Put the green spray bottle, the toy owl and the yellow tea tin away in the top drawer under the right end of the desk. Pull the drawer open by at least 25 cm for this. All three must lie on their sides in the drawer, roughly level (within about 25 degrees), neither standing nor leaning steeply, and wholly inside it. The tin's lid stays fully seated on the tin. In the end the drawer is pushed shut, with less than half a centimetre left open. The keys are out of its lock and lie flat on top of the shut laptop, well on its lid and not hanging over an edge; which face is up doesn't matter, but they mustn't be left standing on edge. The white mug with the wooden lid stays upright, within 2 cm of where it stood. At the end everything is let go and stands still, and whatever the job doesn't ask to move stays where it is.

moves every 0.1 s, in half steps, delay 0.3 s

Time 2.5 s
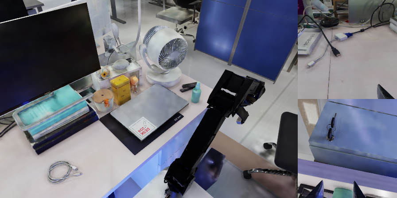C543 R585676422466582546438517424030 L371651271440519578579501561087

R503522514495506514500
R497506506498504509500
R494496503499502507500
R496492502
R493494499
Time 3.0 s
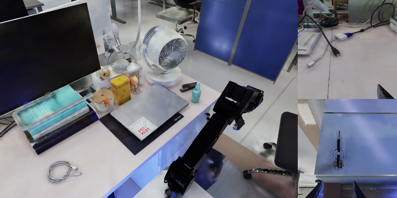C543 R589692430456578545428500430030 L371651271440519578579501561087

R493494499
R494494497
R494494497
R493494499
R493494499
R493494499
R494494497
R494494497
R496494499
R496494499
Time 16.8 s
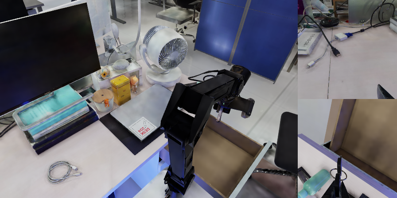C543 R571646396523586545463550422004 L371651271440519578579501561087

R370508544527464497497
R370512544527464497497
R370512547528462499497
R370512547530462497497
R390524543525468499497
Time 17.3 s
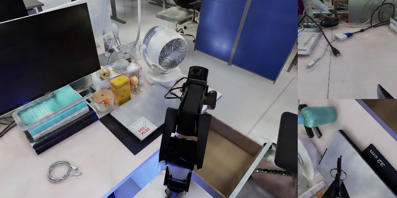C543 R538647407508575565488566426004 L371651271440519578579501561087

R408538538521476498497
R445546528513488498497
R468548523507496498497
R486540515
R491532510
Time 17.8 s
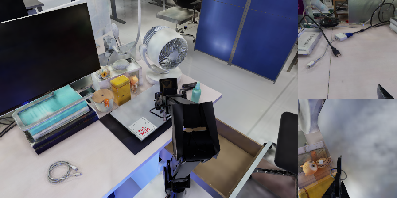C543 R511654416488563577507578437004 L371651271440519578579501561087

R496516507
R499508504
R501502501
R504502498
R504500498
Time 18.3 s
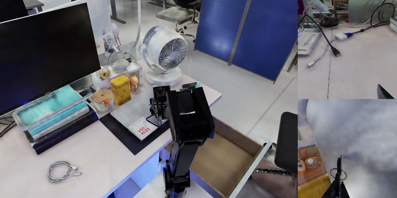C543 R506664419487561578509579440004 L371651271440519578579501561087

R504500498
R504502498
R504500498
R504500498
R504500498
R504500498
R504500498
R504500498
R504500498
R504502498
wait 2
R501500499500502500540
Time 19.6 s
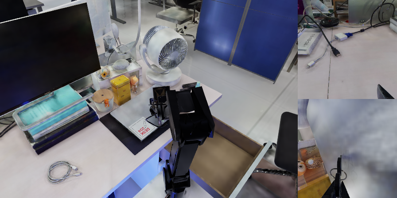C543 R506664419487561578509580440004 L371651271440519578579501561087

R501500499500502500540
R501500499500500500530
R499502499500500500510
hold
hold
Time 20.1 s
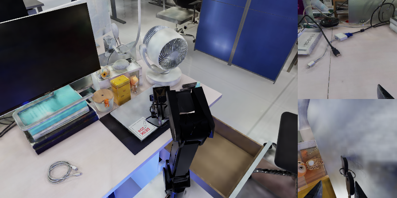C543 R506664420488561579508580440038 L371651271440519578579501561087

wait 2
R501494493
R502490489
R517478472501496490500
R532472456501494482500
R567484477506482452500
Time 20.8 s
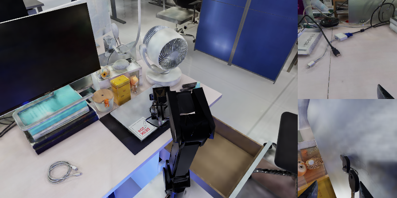C543 R506664419488560579508580440043 L371651271440519578579501561087

R596504504509472425500
R607510519513464409500
R606502527516460406500
R603498529519458406500
R603496529520458404500
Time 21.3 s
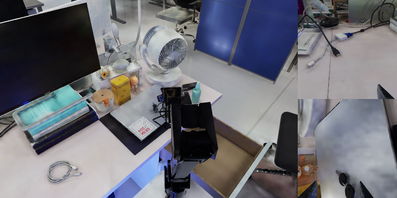C543 R521660415499558582540575447043 L371651271440519578579501561087

R598494530519460409500
R592492530519462411500
R572490525517468428500
R553486522514474443500
R528486514511482464500
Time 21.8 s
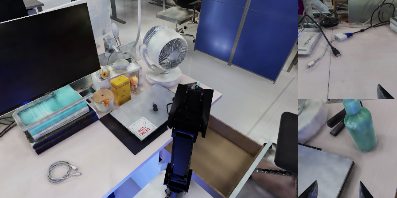C543 R546662420511546588588537470043 L371651271440519578579501561087

R513490509505488480500
R502492507502492491500
R499496504
hold
hold
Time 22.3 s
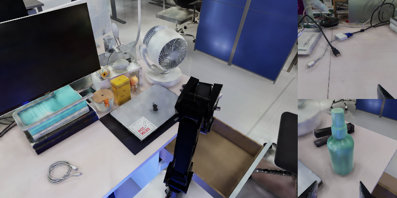C543 R558661424512534593599502487043 L371651271440519578579501561087

hold
hold
hold
hold
hold
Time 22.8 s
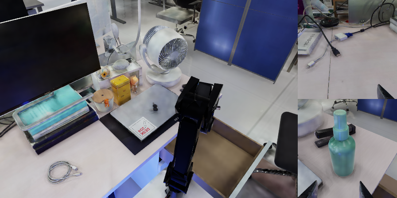C543 R558661424511533594599501488043 L371651271440519578579501561087

R502504510500500500532
R504508522500500500532
R508516548500502500519
R510522569
R510522569
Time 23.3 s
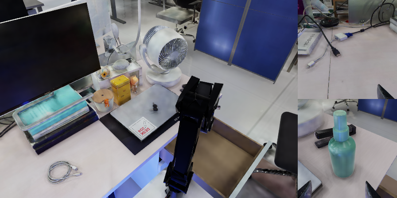C543 R558662426510533594599501489064 L371651271440519578579501561087

R510518560
R506514549
R506512541
R504508522
R503506511
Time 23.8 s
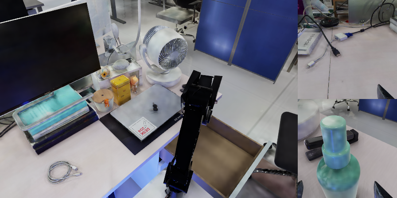C543 R560667440510534594599500490075 L371651271440519578579501561087

R502504504
hold
hold
hold
hold
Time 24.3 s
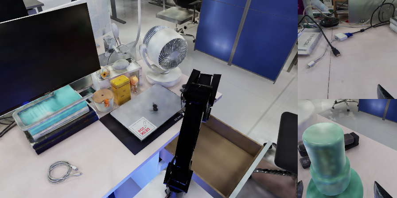C543 R561668445510533594599500489075 L371651271440519578579501561087

R501502499500500500460
R500502500500500500460
R500500500500500500460
R500498500500500500460
R500498500500500500460
R500500500500500500460
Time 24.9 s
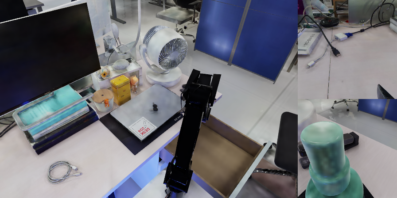C543 R561668445510533594599500489044 L371651271440519578579501561087

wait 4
R501494499
R500488497
R498464493
R500438492
R507414471496494496490
R514410453486488495490
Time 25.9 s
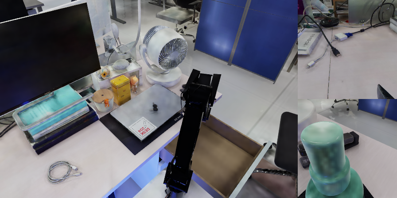C543 R560668445510535593599501489044 L371651271440519578579501561087

R528440428470478491490
R536478411457470488490
R534508398449466488490
R529512397449464488490
R528506398451462488490
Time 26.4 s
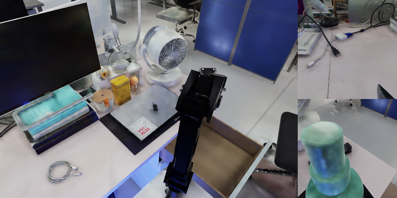C543 R564650437506541591600497494044 L371651271440519578579501561087

R527504397451460488490
R527508394450460489490
R526510391450460489490
R528514393450462489490
R528516395450462489490
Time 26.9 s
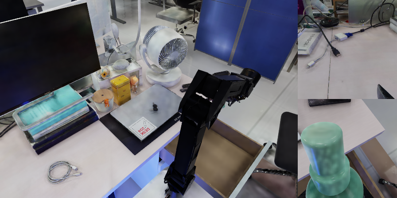C543 R577650412492575565597489524044 L371651271440519578579501561087

R527528403449466488490
R526538407450468487490
R525564417448472482490
R525584428450474481490
R520616448454480477490
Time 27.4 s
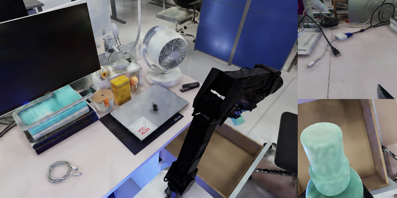C543 R587654389490596528586494551044 L371651271440519578579501561087

R514634467458484472490
R513640482465488470490
R516636488468492470490
R515628489478496477490
R511622491485498484490
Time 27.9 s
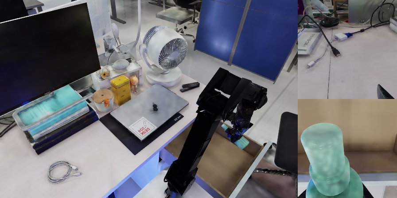C543 R591679376506599490575502567044 L371651271440519578579501561087

R505614494494500492490
R504612496
R501592496
R500576494
R500550494
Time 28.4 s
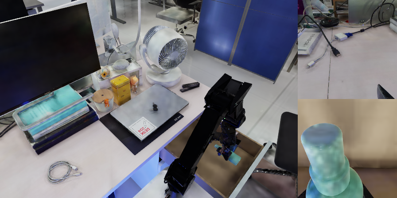C543 R593708375519596477572502569044 L371651271440519578579501561087

R498534493
R500514494
R498508493
R495502490
R494502489
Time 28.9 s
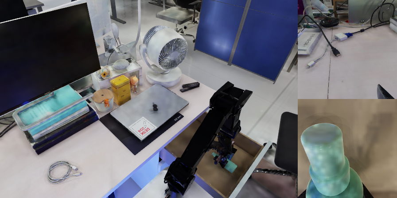C543 R593725374520596478572501569044 L371651271440519578579501561087

R494500489
R494500489
R494500489494500503490
R494500489494500503490
R492500488494500503490
R491502486494500503490
R491502486494500503490
R491502486494500503490
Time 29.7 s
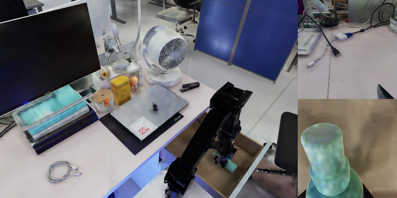C543 R594726375521596479572499569044 L371651271440519578579501561087

R492502488494500503490
R492502488494500503490
R494500489
R494500492
R494500492
R495500490
R495500490
R494500492
R494500492
R495500490
R494500492
R494500492
R494500492
R494500492
R495500490
R495500493
R498500496
hold
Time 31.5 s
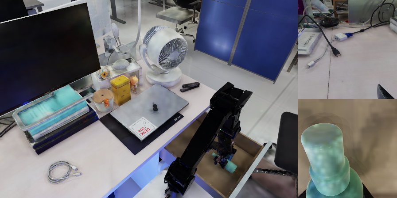C543 R593726374520595478572501569044 L371651271440519578579501561087

hold
R498500496497500500516
R498500496497500500516
R499500499500500500513
hold
hold
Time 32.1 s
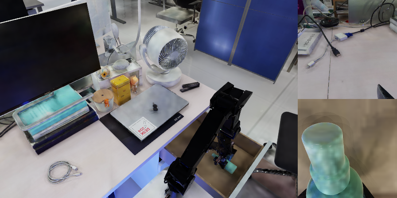C543 R593726374520595476572502569050 L371651271440519578579501561087

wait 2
R499492501
R499486501
R500452503
R500422503
R497388500
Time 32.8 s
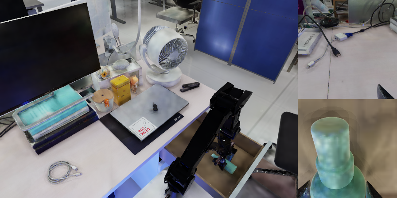C543 R593725373520595476572502569058 L371651271440519578579501561087

R494372497502500504500
R479364497510506512500
R466366501519510520500
R453374503531514528500
R444382505538516532500
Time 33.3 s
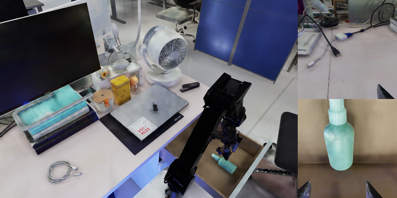C543 R593702375520596479573500568058 L371651271440519578579501561087

R437390510541518535500
R433392514543518536500
R419398523544516538500
R405402532546512539500
R390416546544508538500
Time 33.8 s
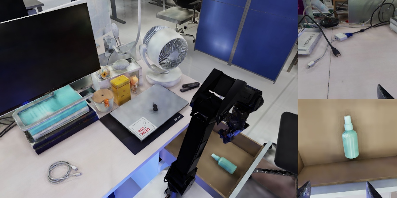C543 R584675376501600501580498560058 L371651271440519578579501561087

R379428555543504536500
R370450559538498532500
R368462564535494530500
R371470569532492527500
R374472572532494524500
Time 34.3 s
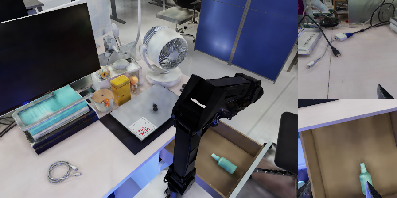C543 R559653385475589538585502553058 L371651271440519578579501561087

R374472572532494524500
R376470573534494525500
R377468575534494525500
R376466573534494525500
R376464573534494525500
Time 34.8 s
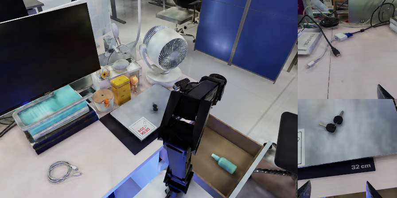C543 R528649400456572554580504560058 L371651271440519578579501561087

R377464575532494524500
R390472576529496521500
R397480574526498519500
R415494572520500513500
R429504568516500509500
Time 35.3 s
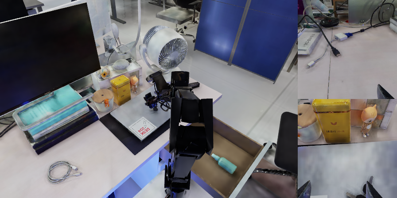C543 R497645415441550563574503567058 L371651271440519578579501561087

R446508565512502505500
R452510559510502504500
R464506548509502502500
R472502539509500502500
R484494526509500502500
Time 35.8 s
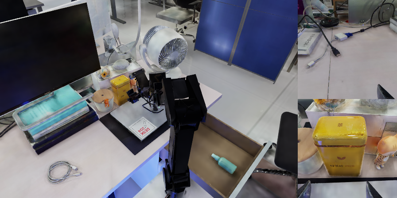C543 R479650429437541566573503568058 L371651271440519578579501561087

R491490516507500501500
R495486512507500501500
R495484509506500503500
R496486507
R496486507506500503500
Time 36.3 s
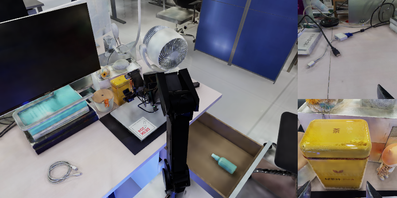C543 R474653434437540566573502568058 L371651271440519578579501561087

R498486509507500501500
R499486507507500501500
R497486506
R497488506
R497488506
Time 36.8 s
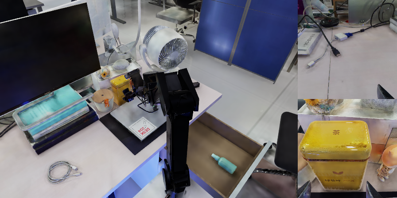C543 R474653435437540567573502568058 L371651271440519578579501561087

R497488506
R497488506
R497488506
R499490504
R499492504
R499492504
R499492504
R499492504
R499492504
R499492504
R499496501
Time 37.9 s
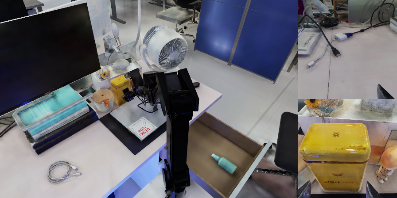C543 R474652435437539567573501568058 L371651271440519578579501561087

R499496501
hold
hold
R497500503500500500529
R494500503500500500529
R490504505500502500517
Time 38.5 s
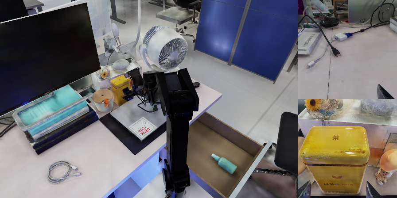C543 R474652435437538568573501568058 L371651271440519578579501561087

R485508508
R481508512500504500500
R479506516
R478508521
R479510526
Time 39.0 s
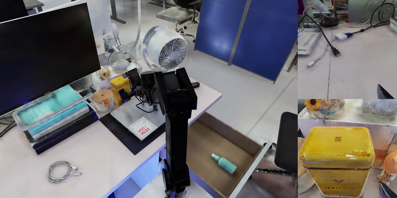C543 R472653436437538568574500568087 L371651271440519578579501561087

R477512528
R476512527
R478510524
R483508522
R488504516
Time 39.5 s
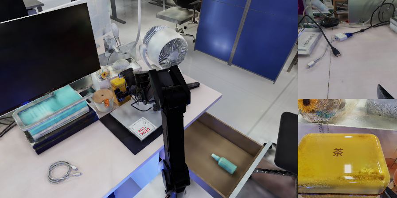C543 R466656442438539568574500567087 L371651271440519578579501561087

R493502510
R497500503
R500498503
hold
hold
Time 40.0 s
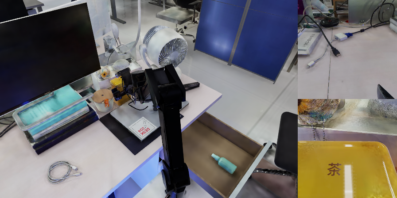C543 R463658445438539568574500567087 L371651271440519578579501561087

R500498500499502501460
R500498500499502501460
R500500500500500500460
R500500500500500500460
R500498500500500500460
hold
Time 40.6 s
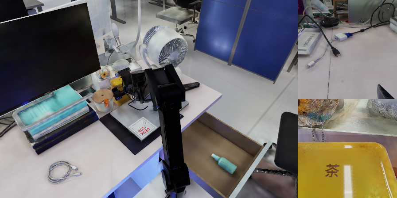C543 R463658446438538569575500567082 L371651271440519578579501561087

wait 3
R500494500
R501490499
R506466497
R510444495
R522414488500502500490
R530394482500502500490
